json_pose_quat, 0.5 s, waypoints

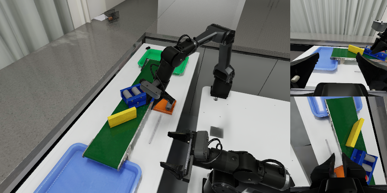R 296 85 163, 29 26 -92, 93 -32 20, 20. L 178 284 197, 100 -2 -7, -2 -100 0, 100. Camera 152 588 683, 23 -70 -67, -95 -31 0
{"right": {"position": [0.296, 0.085, 0.163], "rotation": [0.020, -0.787, -0.585, -0.197], "gripper": 0.020}, "left": {"position": [0.178, 0.284, 0.197], "rotation": [0.008, 0.732, -0.005, 0.682], "gripper": 0.100}}

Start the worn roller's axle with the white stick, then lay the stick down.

{"right": {"position": [0.255, 0.045, 0.127], "rotation": [-0.041, -0.736, -0.666, -0.113]}}
